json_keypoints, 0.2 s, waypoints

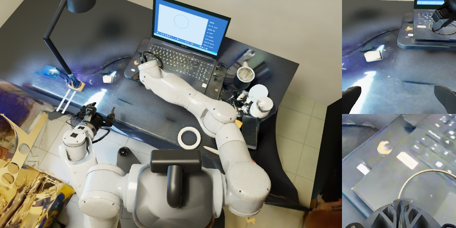R 556 128 51, 49 18 -85, 35 -94 0, 2. L 357 298 120, 79 -23 -56, -28 -96 -1, 82. Camera -31 17 1162, 32 -1 -95, -1 -100 1
{"right": {"points": [496.2, 105.6, 153.2, 551.7, 137.7, 51.2, 559.3, 117.4, 51.2]}, "left": {"points": [261.7, 324.8, 188.0, 342.7, 248.6, 119.9, 371.3, 346.9, 120.8]}}

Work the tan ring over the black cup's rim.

{"right": {"points": [478.4, 18.1, 186.5, 540.6, 56.6, 90.8, 549.5, 38.6, 91.5]}}
